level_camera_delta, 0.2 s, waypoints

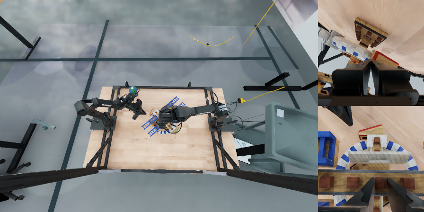R 42 840 296, -34 87 36, 73 0 68, 13. L -117 950 360, 83 48 -28, 4 44 90, 0. Camera 1046, 0 91 41, 100 0 0

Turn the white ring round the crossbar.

R500500500500500500487 L517498532500513500500
